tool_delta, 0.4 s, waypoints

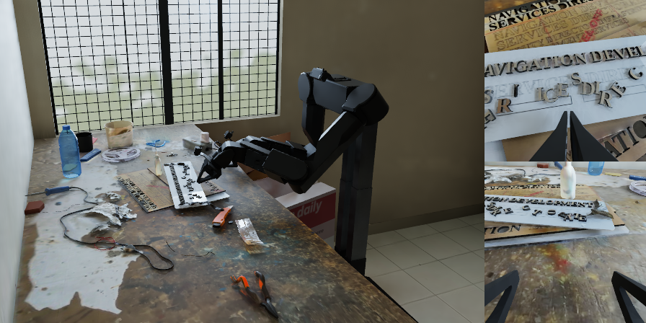R -106 734 2013, -87 37 -32, -34 -1 94, 99. L -167 727 1775, -69 72 -3, -8 -4 100, 3. Camera 777, 0 34 94, 100 0 0

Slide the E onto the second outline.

L497498501501501501501
